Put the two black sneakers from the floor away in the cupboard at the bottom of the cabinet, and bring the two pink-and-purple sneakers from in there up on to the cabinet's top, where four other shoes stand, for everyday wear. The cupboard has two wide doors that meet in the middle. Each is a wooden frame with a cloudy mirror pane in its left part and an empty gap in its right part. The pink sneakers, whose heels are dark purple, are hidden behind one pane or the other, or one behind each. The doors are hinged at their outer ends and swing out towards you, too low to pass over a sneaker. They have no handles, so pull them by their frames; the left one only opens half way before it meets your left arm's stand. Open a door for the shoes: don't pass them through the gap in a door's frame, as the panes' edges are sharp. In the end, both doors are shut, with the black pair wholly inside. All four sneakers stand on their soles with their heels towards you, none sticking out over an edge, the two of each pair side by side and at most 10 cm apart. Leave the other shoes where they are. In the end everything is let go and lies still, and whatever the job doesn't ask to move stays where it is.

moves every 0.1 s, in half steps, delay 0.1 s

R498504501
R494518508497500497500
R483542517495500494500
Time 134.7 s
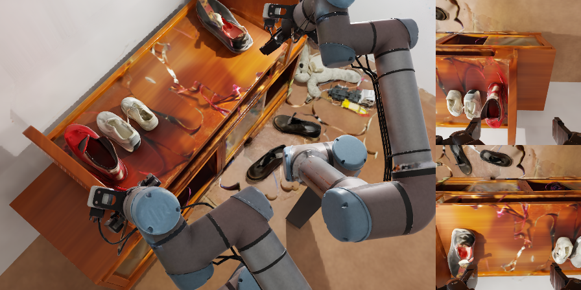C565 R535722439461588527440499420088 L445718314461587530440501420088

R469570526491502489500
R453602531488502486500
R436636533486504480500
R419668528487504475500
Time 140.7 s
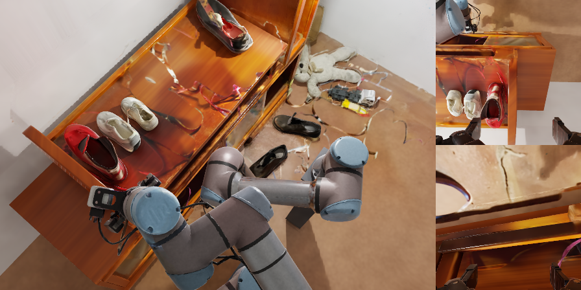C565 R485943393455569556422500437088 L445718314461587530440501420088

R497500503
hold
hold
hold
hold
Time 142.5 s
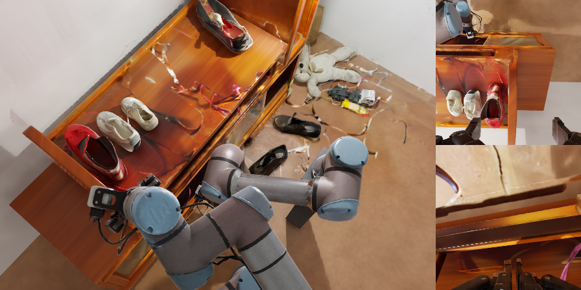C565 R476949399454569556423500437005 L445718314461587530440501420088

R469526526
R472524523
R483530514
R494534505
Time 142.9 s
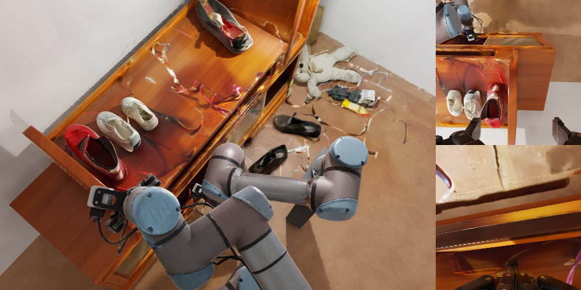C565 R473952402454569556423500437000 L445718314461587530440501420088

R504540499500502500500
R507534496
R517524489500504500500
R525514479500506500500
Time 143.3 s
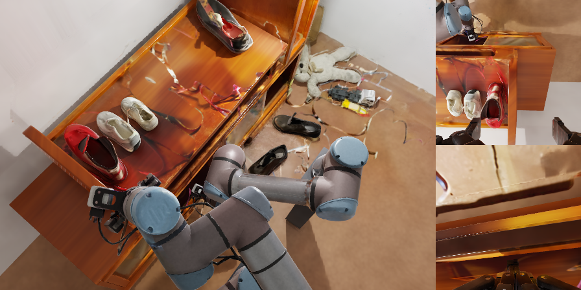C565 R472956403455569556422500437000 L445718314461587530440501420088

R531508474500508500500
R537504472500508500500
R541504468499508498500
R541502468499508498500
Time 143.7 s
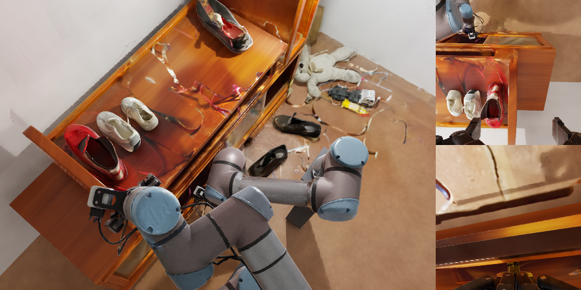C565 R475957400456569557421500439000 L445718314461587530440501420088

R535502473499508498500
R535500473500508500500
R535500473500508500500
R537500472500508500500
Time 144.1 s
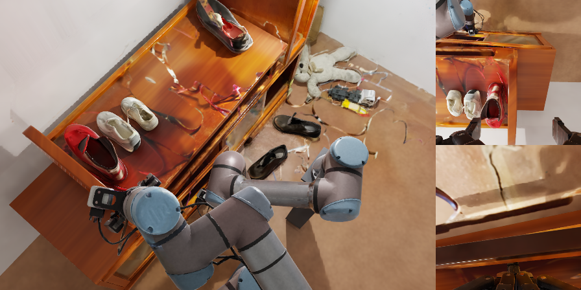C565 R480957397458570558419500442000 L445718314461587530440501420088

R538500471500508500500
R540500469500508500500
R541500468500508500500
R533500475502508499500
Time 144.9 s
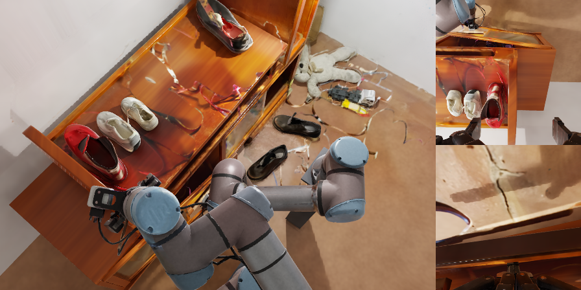C565 R488957390462569561415500447000 L445718314461587530440501420088

R540500469500508500500
R541500468500508500500
R533500475500508500500
R526488481
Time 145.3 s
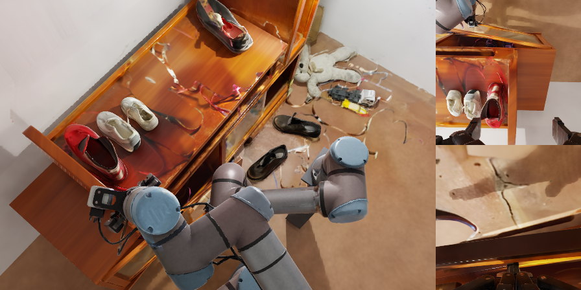C565 R493957387464569562413500450000 L445718314461587530440501420088

R517476486
R509464489
R506456492
R505456493
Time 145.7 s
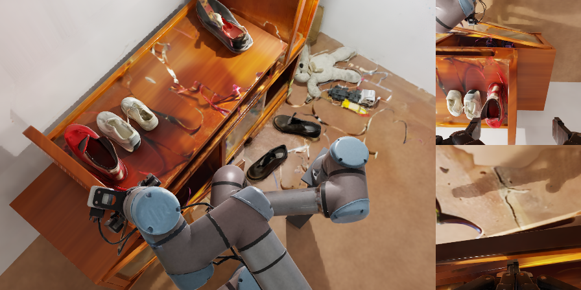C565 R495955385466570563412501452000 L445718314461587530440501420088

R508460488
R514464483
R519466476
R524468472
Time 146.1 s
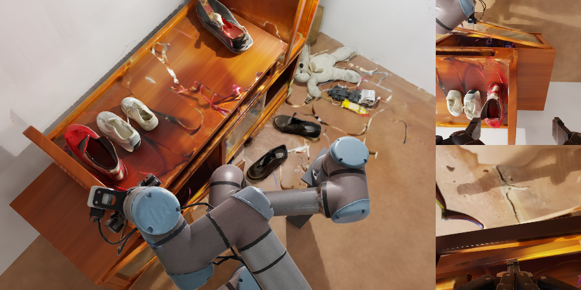C565 R497951384466570563412501452000 L445718314461587530440501420088

R525468471
R524472472
R524472472
R524472472
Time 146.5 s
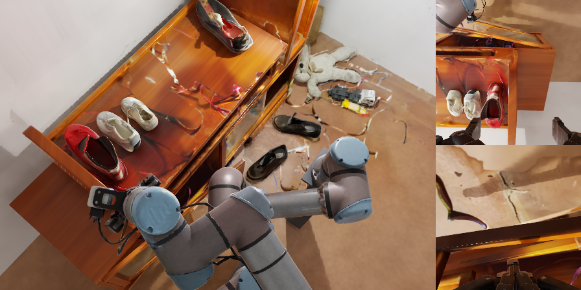C565 R500947380466570563412501452000 L445718314461587530440501420088

R525472471
R525470471
R527470470
R524472472
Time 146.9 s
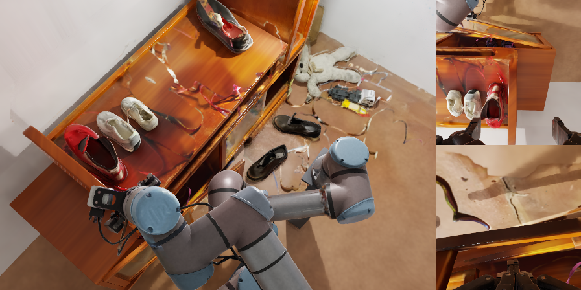C565 R503944377466570563412501452000 L445718314461587530440501420088

R517480480
R510486487
R505492493
R502494496
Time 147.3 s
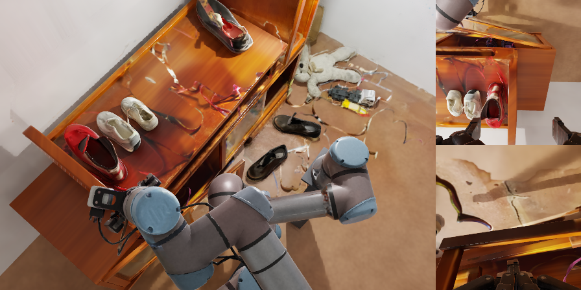C565 R505942374466569563412500452000 L445718314461587530440501420088

R500496497
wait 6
R496492498500498500500
R479470491499494498500
R458434478496488498500
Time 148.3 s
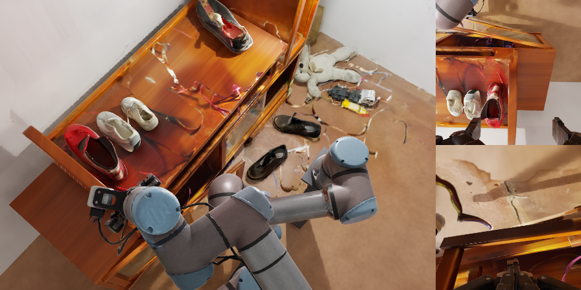C565 R505941374466569563412500452000 L445718314461587530440501420088

R435390463495482497500
R419344448493476495500
R412300436491470495500
R417266426491464495500
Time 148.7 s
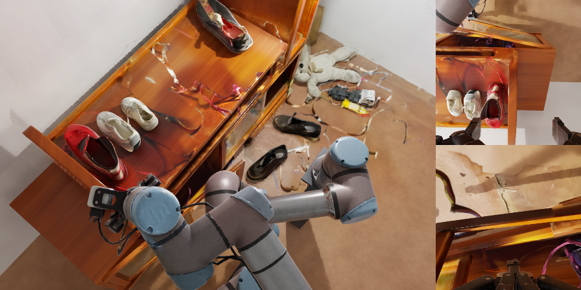C565 R498929370462571560416500446000 L445718314461587530440501420088

R440312441493472495500
R456294438493468495500
R472282435493466495500
R489262431492462496500
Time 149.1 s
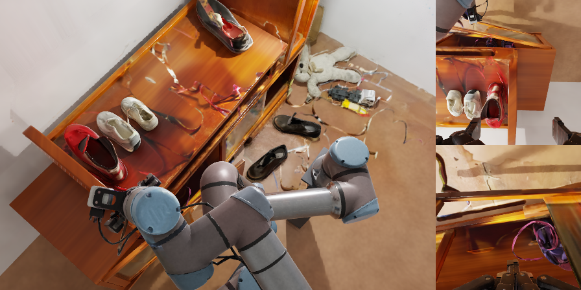C565 R490904362457574552423500436000 L445718314461587530440501420088

R506254430492460496500
R526264434493462498500
R538288442493464498500
R543326451496470498500
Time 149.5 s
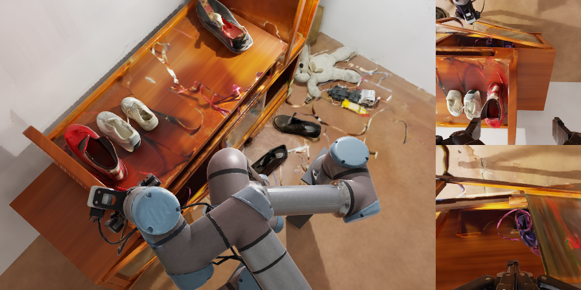C565 R489875354451576542434499425000 L445718314461587530440501420088

R537372466497478500500
R528420477499486498500
R518454487500492500500
R509478492
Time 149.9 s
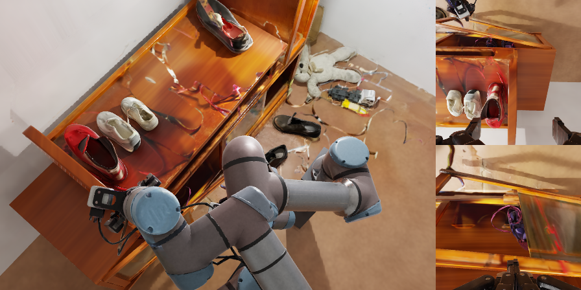C565 R493858349447577536442498418000 L445718314461587530440501420088

R505490496
R502496499
hold
R470510514498498494500
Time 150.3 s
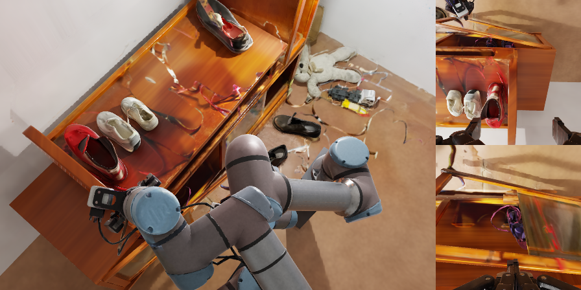C565 R494856349447577535443498418000 L445718314461587530440501420088

R410530552496494485500
R351544596492490478500
R338544615489490478500
R370532597490492482500
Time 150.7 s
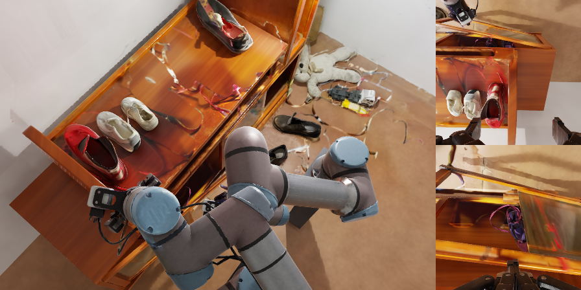C565 R486859353450580533445500416000 L445718314461587530440501420088

R413518570494494490500
R451510541496498495500
R475504521
R488502510
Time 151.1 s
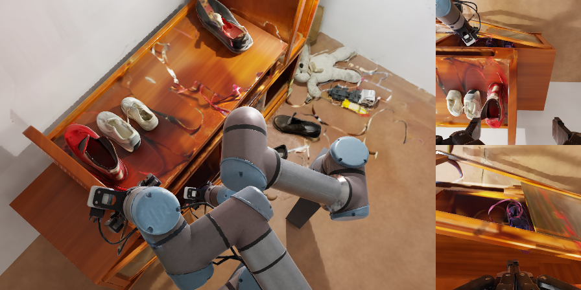C565 R473862363453584529447500415000 L445718314461587530440501420088

R494502505
R497502503
hold
hold
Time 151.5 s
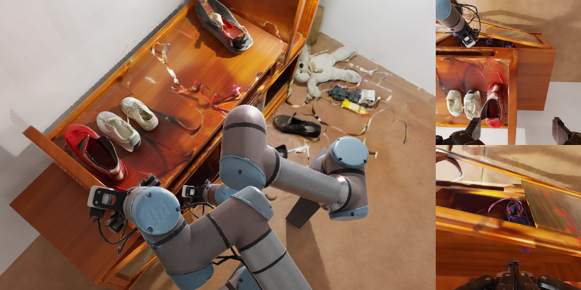C565 R472862364453584529447500415000 L445718314461587530440501420088

hold
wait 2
R497512503
R491520505
R485530510
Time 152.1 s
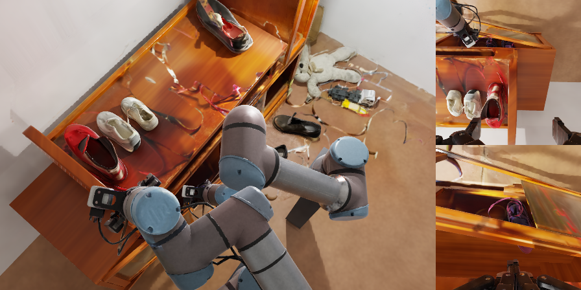C565 R472862364454584529447500415000 L445718314461587530440501420088

R479534512
R478538514
R478540514
R476540515
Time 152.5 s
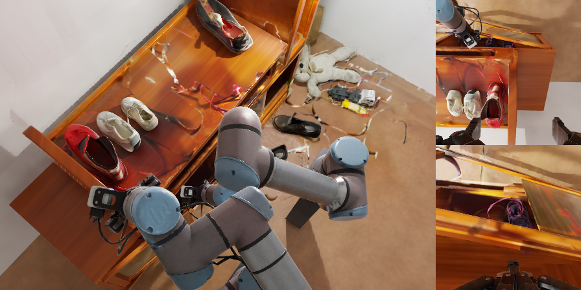C565 R470866365454584529447500415000 L445718314461587530440501420088

R479536512
R492528499500494497500
R504518486499490496500
R512512474499486496500
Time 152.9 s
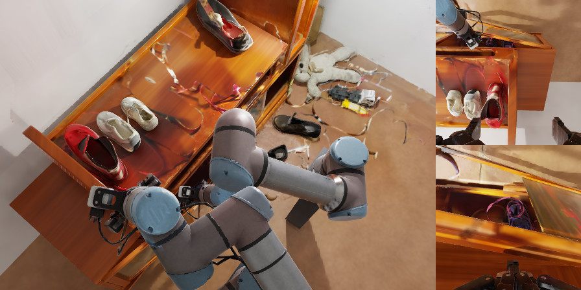C565 R468871366454584529448500415000 L445718314461587530440501420088

R519508466498484494500
R525506461498484494500
R526504460498484494500
R528504458496482495500
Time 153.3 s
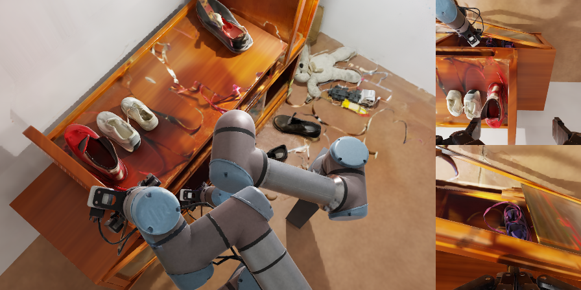C565 R470872363454585525453501412000 L445718314461587530440501420088

R523502462496484495500
R523500462496484495500
R522500461498482494500
R522498458498482494500
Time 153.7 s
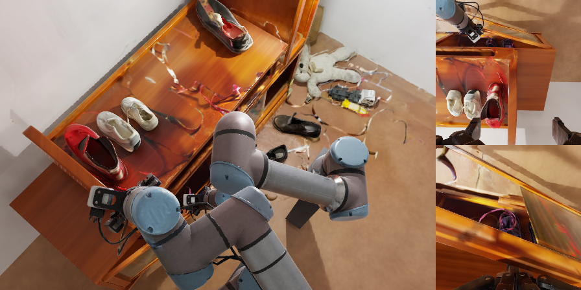C565 R473873358454586521459500409000 L445718314461587530440501420088

R522498458498480494500
R524498457498480494500
R524498457498480494500
R522496458499482496500
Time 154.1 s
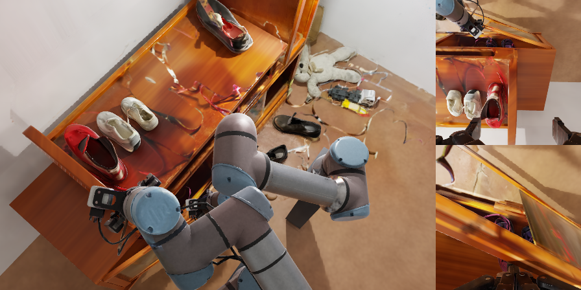C565 R476873353455588517466500406000 L445718314461587530440501420088

R522496458499482496500
R521496456498482494500
R521498456498482494500
R520498455498480494500
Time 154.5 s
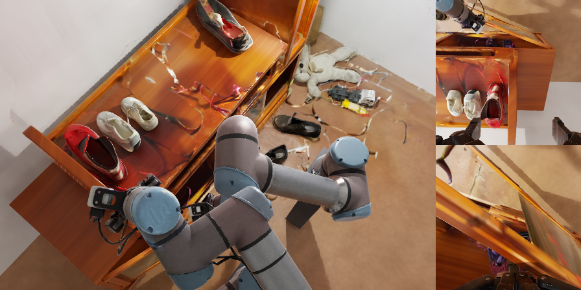C565 R479873348456589513473500404000 L445718314461587530440501420088

R520498455498480494500
R521498454499480493500
R518496456499482493500
R518496456499482493500
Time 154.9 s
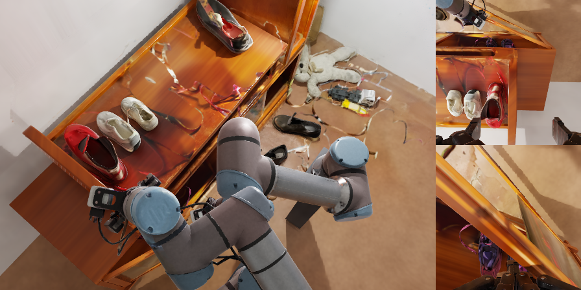C565 R482873343458590509481500402000 L445718314461587530440501420088

R518496456500482494500
R517498455499480496500
R518498453499480496500
R517498452499480493500
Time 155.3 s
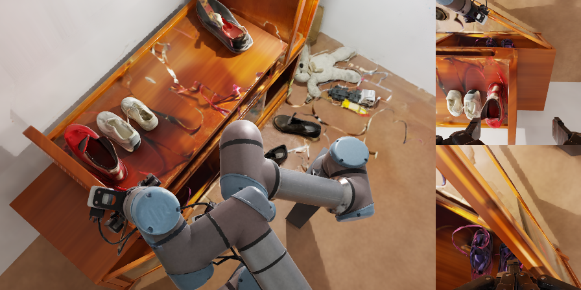C565 R484873337459591505488501401000 L445718314461587530440501420088

R517498452499480493500
R517496455499480493500
R514496454500480494500
R514496454500480494500
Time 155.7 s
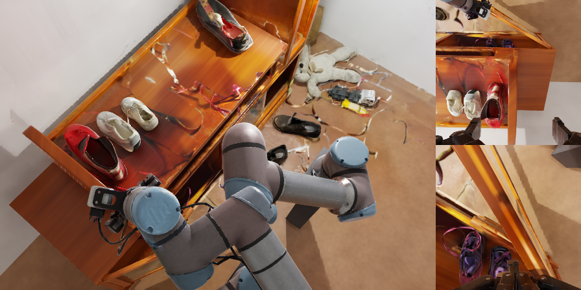C565 R486873332462592502496500400000 L445718314461587530440501420088

R513498453500480494500
R513498453500480494500
R511498451500480494500
R511496451500480494500
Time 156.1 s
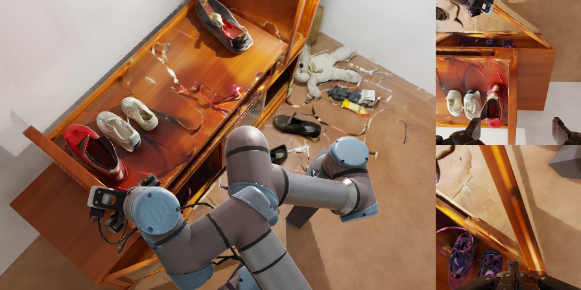C565 R488873326464593499505501400000 L445718314461587530440501420088

R511496454500482494500
R508496454500482494500
R508496454500482494500
R507496452500480494500
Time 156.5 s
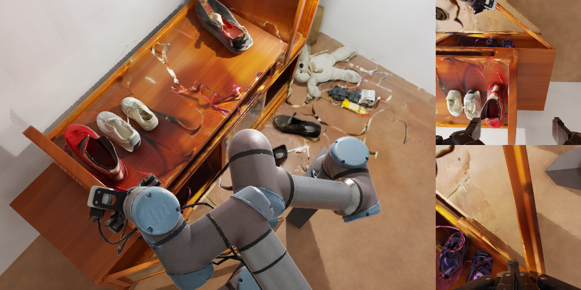C565 R490873321467594497512501401000 L445718314461587530440501420088

R507496450500480494500
R507496450500480494500
R507496450500480494500
R507496455500482494500
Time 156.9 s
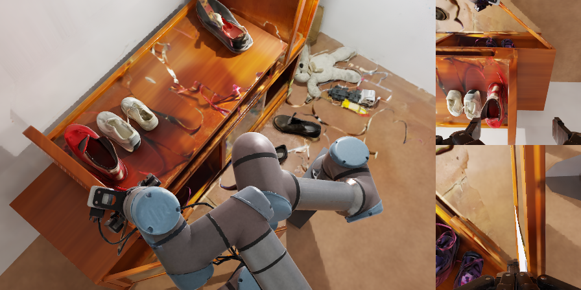C565 R491873315470595495520501402000 L445718314461587530440501420088

R505498456500482494500
R504498455502480493500
R503498453502480493500
R503496451502478493500
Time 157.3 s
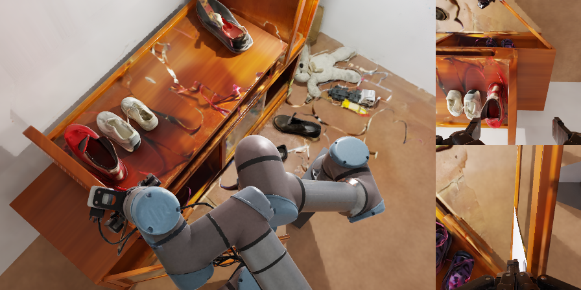C565 R492873310473596493528501404000 L445718314461587530440501420088

R503496451502478493500
R503496453500478494500
R500496463502484496500
R500488484500488497540
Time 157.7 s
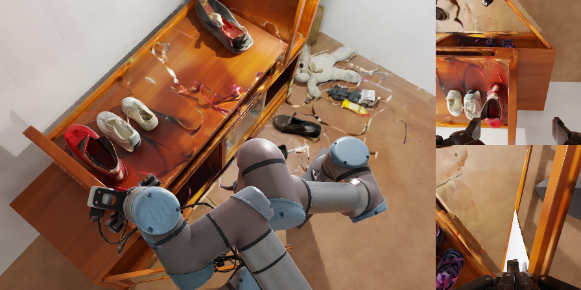C565 R493873304477597491536500407000 L445718314461587530440501420088

R500480503502494499540
R500474518500496500540
R500470528500498500540
R501468536500498500527
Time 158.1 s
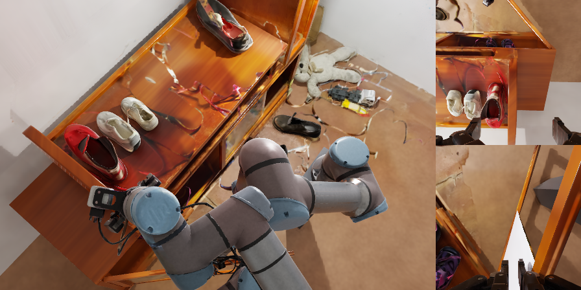C565 R493872303478597491539501408021 L445718314461587530440501420088

R500466537500500500511
R501466538
R500474528
R500482518
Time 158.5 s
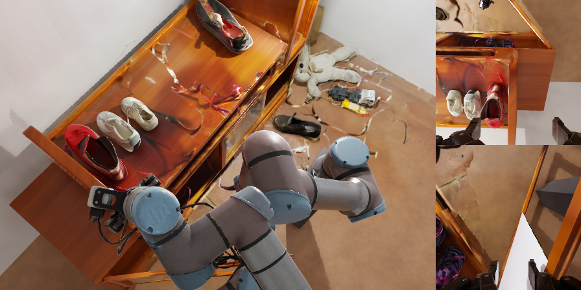C565 R493868308478597491539501408040 L445718314461587530440501420088

R499488511
R500492506
R498494504
R498496501
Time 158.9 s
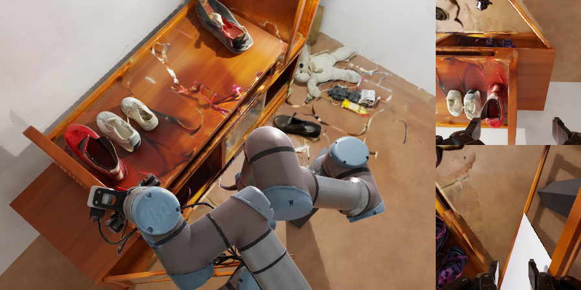C565 R493867309478597491539501408040 L445718314461587530440501420088

hold
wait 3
R487510506501504502500
R452532524505518509500
R406564553511540519500
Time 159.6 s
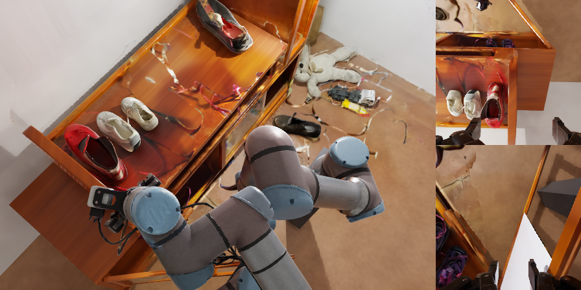C565 R493866310478597491539501408040 L445718314461587530440501420088

R362602585516564531500
R335632618519584544500
R330654643518600556500
R373624617513580547500
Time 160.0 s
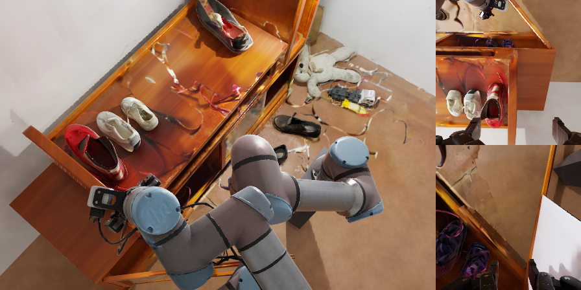C565 R478877318466594503517510402040 L445718314461587530440501420088

R394626626510582552500
R424620624507580552500
R444614623504576551500
R466594602503564544500
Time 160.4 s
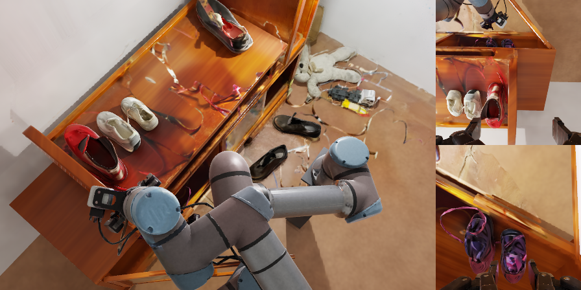C565 R463892334451584523479514403040 L445718314461587530440501420088

R482564572500544531500
R493540545501526520500
R499522524501514510500
R502512512501506504500
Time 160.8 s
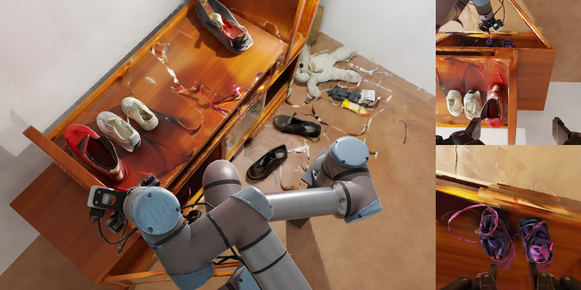C565 R460901343445576535457510410040 L445718314461587530440501420088

R502506506
R503504503
hold
hold
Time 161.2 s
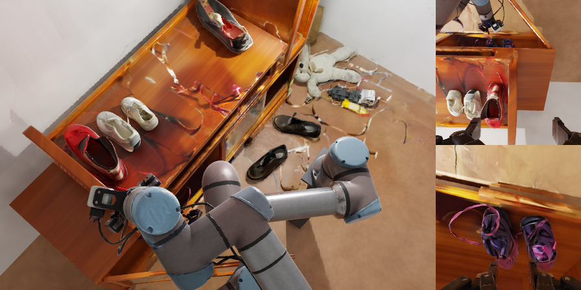C565 R460902344445575536455510411040 L445718314461587530440501420088

R491510508
R465534532498500504500
R432570568498500507500
R400606610497500513500
R383634650500500516500
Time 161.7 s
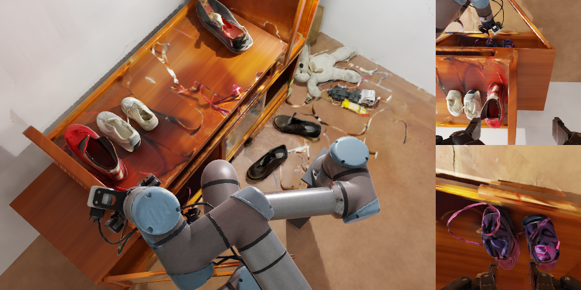C565 R456906348444575536455509411040 L445718314461587530440501420088

R382648680503500519500
R412616647503500516500
R429610651506498516500
R448596637507498515500
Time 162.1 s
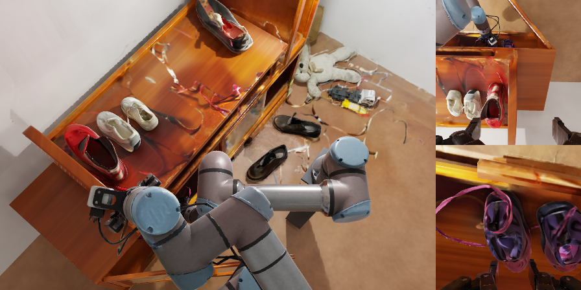C565 R443922367439571536454506411040 L445718314461587530440501420088

R462578616506498513500
R476554583505498509500
R486532551502500506500
R493516526
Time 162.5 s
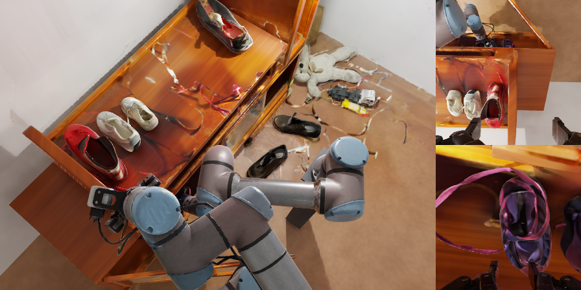C565 R438932381435566538454505411040 L445718314461587530440501420088

R496508511
R498502504
hold
hold
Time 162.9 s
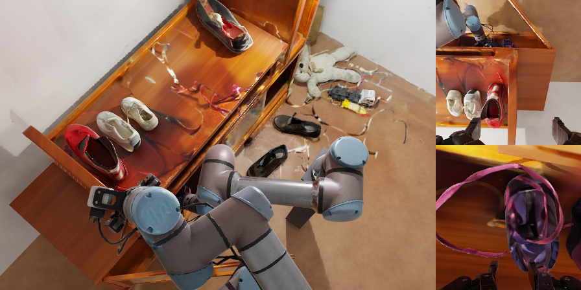C565 R437933383435566538454505411040 L445718314461587530440501420088

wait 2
R493510504500500497506
R487520506499500496506
R482530510498500494506
R481538511496502493506
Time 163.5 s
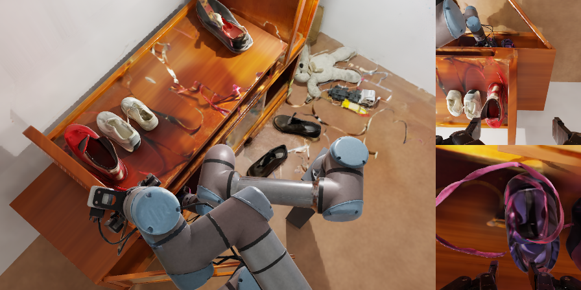C565 R436934384435566538454505411043 L445718314461587530440501420088

R479540512496502493500
R479538512496502493500
R479540512496502493500
R479540512496502493500
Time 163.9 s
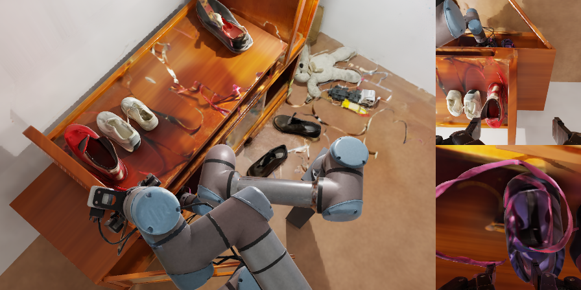C565 R434939385437568537454506411046 L445718314461587530440501420088

R480540514496502493500
R480540514496502493500
R482538513496502493500
R483534511495502494500
